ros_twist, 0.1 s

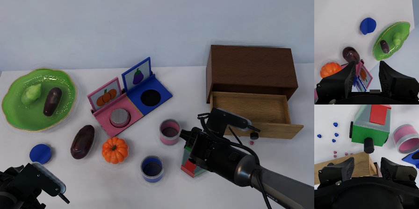R 296 -124 132, 44 -18 -88, 42 91 3, 51. L 192 320 193, 64 12 -76, 51 68 53, 38. Camera 3 2 855, 49 1 -87, -1 -100 -2

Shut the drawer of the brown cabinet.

right_twist: {linear: {x: 0.043, y: -0.167, z: -0.067}, angular: {x: -0.05, y: 0.05, z: 0.52}}
right_gripper: {position: 0.022}
left_twist: {linear: {x: 0.000, y: 0.000, z: 0.000}, angular: {x: 0.00, y: 0.00, z: 0.00}}
left_gripper: {position: 0.038}
